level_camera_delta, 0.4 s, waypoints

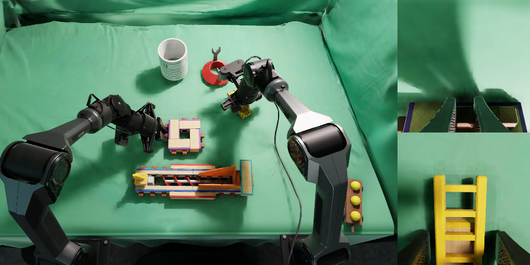R 144 834 445, -6 99 11, 87 0 50, 49. L -95 832 335, 50 87 1, -2 0 100, 13. Camera 851, 1 92 38, 100 -1 0

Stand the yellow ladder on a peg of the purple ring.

R499497500500500501451 L500499500500501499487
